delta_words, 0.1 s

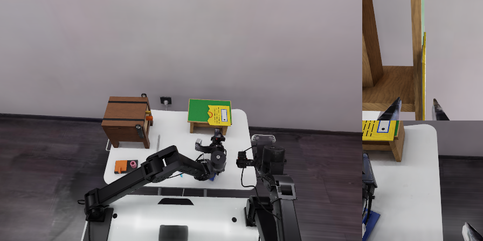R 270 777 376, 3 67 74, 100 -1 -4, 88. L 150 886 546, 5 1 100, 0 -100 0, 30. Camera 1007, -2 82 57, 100 2 0

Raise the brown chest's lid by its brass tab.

R right 0 L left 8 up 8 near 15 tipnear 1 tipleft 4 open 6
